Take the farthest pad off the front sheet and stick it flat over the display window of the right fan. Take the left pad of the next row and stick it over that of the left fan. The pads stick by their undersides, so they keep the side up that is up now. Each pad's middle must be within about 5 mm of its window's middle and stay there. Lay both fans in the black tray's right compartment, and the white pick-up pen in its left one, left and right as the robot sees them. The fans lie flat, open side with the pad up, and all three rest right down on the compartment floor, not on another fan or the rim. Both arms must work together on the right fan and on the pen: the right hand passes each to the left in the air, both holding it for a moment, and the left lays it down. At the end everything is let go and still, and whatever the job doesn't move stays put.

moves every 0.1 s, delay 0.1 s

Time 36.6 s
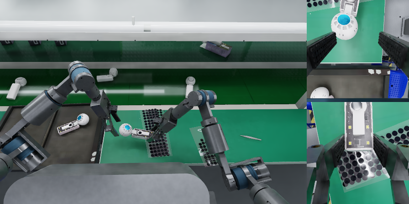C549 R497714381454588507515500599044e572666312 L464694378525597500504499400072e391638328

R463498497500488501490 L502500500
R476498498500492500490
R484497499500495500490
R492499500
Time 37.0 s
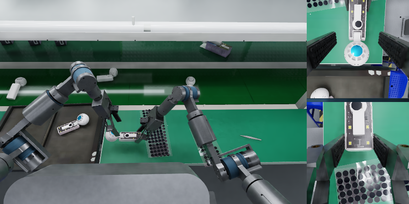C549 R484714379453588499499500600044e564659317 L464694378525597500504499400072e392638328

R498500500
hold
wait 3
L502504500
L503509500
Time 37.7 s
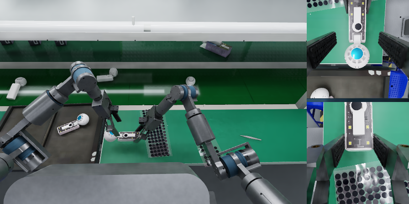C549 R483714379453588499498501600044e563658318 L465694379525597501504500400072e392639328

L507518500
L509525500
L509526499501500500493
L508525500501500500493
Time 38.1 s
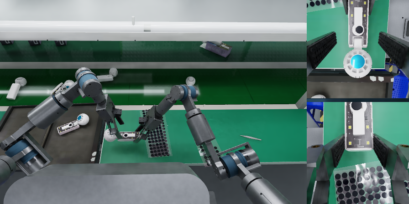C549 R482714379453588499498501600044e563658318 L468704379525597501505500400071e394642327

L507524500500500500495
L506523499
L504517499
L503511500
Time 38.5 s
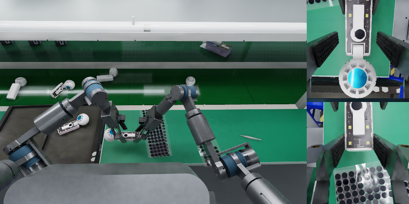C549 R482714379453588499498501600044e563658318 L470712379525597502505500400066e395645325

L502505500500500500467
L501501500500500500467
L500500500500500500478
L500500500500500500490
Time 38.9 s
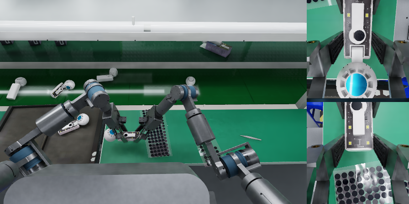C549 R483714380453588499498500600044e563658318 L471714379525597501505500400044e396646325

L500500500500500500490
L500500500500500500490
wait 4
R500499500500500500521
R500499500501500500521
R500500500500500500517
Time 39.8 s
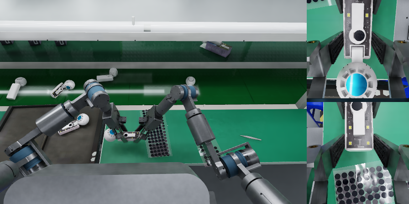C549 R482714380453588499498500600053e563658318 L471714379525597502505500400044e396646325

hold
R507498500
R513497500
R528495501 L494500499
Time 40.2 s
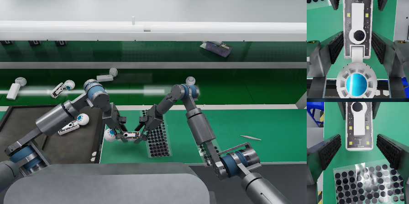C549 R484713380453588499497500600063e565658318 L471714379525597502505500400044e395647325

R540492500 L487500499
R553494501500501499478 L474500499
R561497502500502498478 L463500498
R565500503500503497485 L451501497
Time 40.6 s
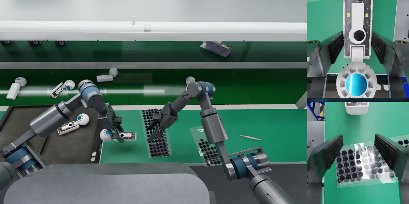C549 R505710381454589500499499600040e576662318 L462714378525597502505501400044e388648322

R565503503500504497500 L443501497
R565504503499504497500 L439501496e459508483
R565503503499504497500 L438501496e461506481
R565502504500504497500 L439501496
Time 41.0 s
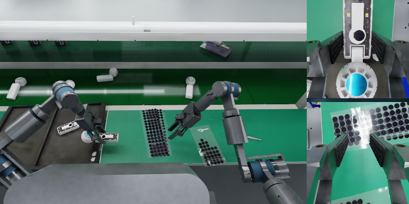C549 R529711383457590502503500600039e589664317 L440714376525597502504501400044e373650317

R565503504500504497500 L439501496
R565503503499505497500 L439501495500500500490
R565503503499505497500 L439500495
R565503503499504497500 L443503496
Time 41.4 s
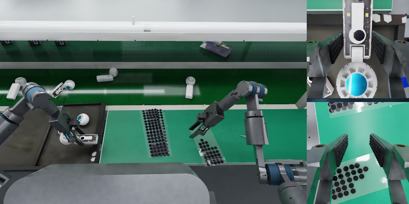C549 R559711386462592504510499600039e605664315 L412714373525597502504501400044e356650307

R565503503499504497500 L448505497
R565502503500504497500 L464515498
R565502503500505497500 L477525498
R565502503499505497500 L490530498
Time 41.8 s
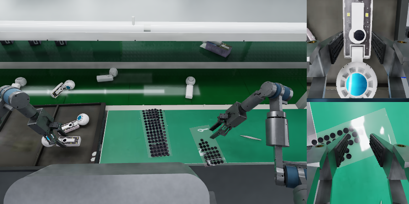C549 R586714387466594505515500599039e618661313 L396720371525597501504500400044e348650300

R564502503499504496500 L497532499e507513494
R564502504500504496500 L499525500e508511497
R565502504500505497500 L501518500
R564503503500505497500 L500512500
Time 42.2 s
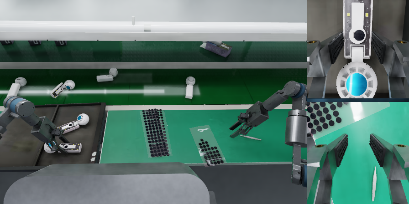C549 R609715389470595506520500598039e627656313 L394730370525597500504499400044e349653297

R562504503500504497500 L500508500
R552510503500503498500 L500504500
R544515502
R534519501
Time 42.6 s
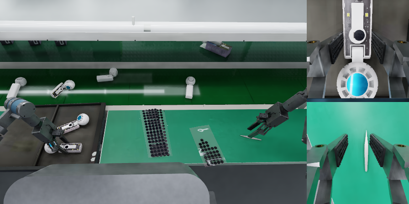C549 R635719391474596508524499597039e635649313 L394731371525597501504500400044e350654297

R527521501
R518517500
R512511500
R505505501
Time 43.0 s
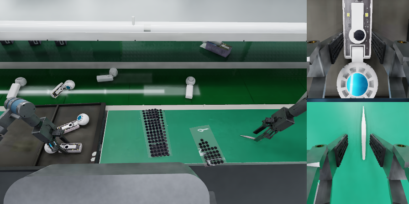C549 R643726392474596508525499597039e636646314 L394731371525597501504500400044e350654297

hold
hold
hold
hold
R503506501499500499487 L500500500
